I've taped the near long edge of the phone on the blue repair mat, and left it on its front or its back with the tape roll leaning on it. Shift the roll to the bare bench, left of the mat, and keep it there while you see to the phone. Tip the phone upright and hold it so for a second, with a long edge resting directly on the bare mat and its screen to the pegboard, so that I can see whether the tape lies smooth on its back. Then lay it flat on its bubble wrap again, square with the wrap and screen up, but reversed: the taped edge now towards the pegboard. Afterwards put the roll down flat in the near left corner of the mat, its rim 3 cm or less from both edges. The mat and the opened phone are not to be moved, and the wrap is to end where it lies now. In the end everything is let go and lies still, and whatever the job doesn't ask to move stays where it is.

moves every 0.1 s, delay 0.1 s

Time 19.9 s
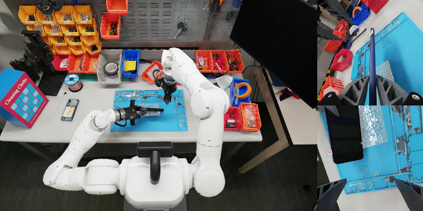C558 R518739407498600492521508597079e546649342 L484752396577550539495566425009e387735300

L491501498483497503492
L491501497482498503492
L492499497482498502492
L492499498483498501492
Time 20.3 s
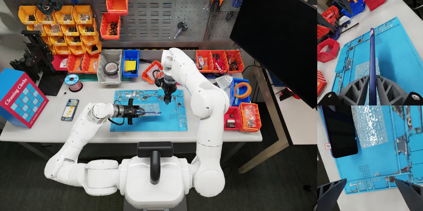C558 R518739406498600492521508597079e546649342 L481753394574561528496546411009e388733307

L492500497483498501492
L492501497482498502492e500485522
L493503497482498502492e499483520
L490506499484498503492
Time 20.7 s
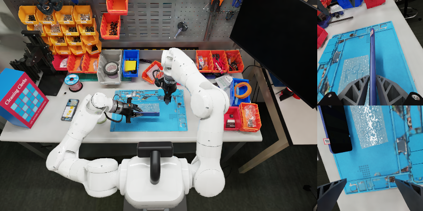C558 R518739406498600492521508598079e546649342 L478754391572568511498518402009e389729316

L494504500491499502492
L498504500495499500492
L498507498495499500492e496489502
L497508498494500501492e495487503
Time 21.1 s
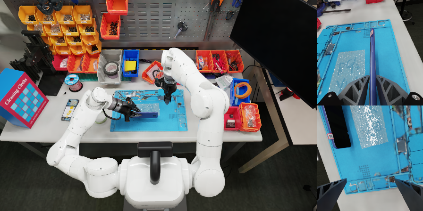C558 R518739406498600492521508598079e546649342 L477756390572570504500507400009e389726319

Re494499499 L494508500495499502492
Re494499499 L496507499495499501492
R503500501 L497507498495500500492
L499504499e498493502
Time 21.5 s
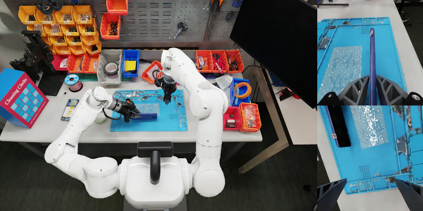C558 R518739407499600492521508598079e545649341 L475759390570571500500500400009e388724320

Le497492501
L497501501
hold
hold
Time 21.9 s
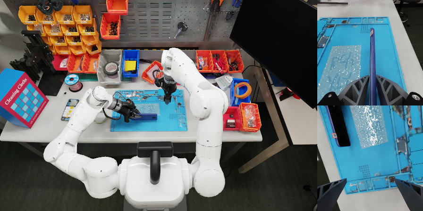C558 R518739406498600492521508597079e545649341 L475759390571571500500500400009e388722321

L499502500
L500504500
L500506499
L500507500e497494498
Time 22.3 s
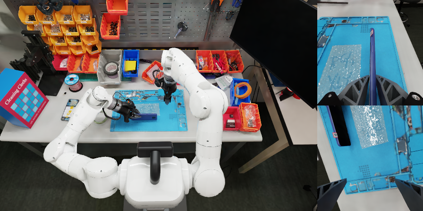C558 R518739406498600492521508597079e545649341 L475760390571571500500500400009e387722321

L500507500e496493499
L498506501
L498507501
L500500500500500500492
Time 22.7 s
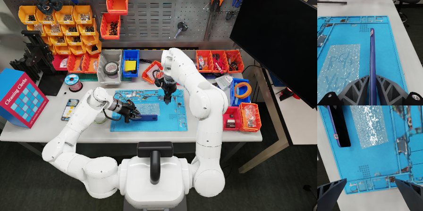C558 R518739406498600492521508598079e545648341 L476761390571570499499500400009e387721320

hold
hold
hold
L500501500
L500502500
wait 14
R499499499 L503491503508501499492
R498498499500499500500 L506480505516501499492
R497497498 L507478503518502499492
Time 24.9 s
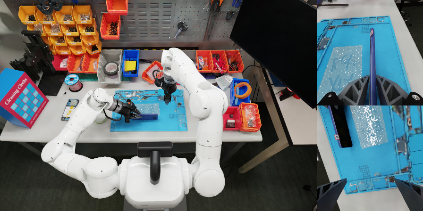C558 R518739406498600492520508598079e545648341 L477758392571570507499511401009e385720318

R497497497 L508482502518503498492
R496497497 L508490503518502498492
R496498496499499500500 L507495503518502499492
R496499496 L507498501517502499492
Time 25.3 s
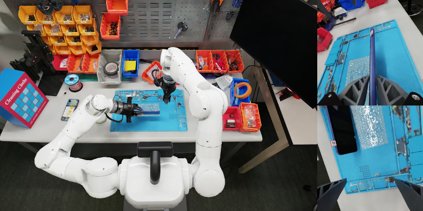C558 R517738406499600492520508598079e544648341 L479753394573564522498534406009e382718312

R497498497 L508497502517502499492
R497497498 L507498502517502499492
R496497497 L508497502518502498492
R496498497500499500500 L507498501518502499492e497501485
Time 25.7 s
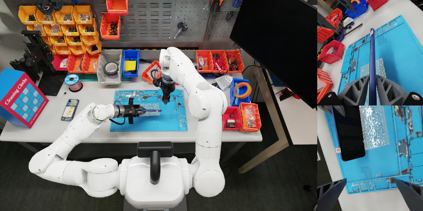C558 R515737405499600492519508598079e544647340 L482752396575555536497558419009e379716305

R496498497 L508499501517502499492e498503487
R497498496 L509498502517502498492
R497498496 L508499501517503499492
R495499496499499500500 L509499501516503499492
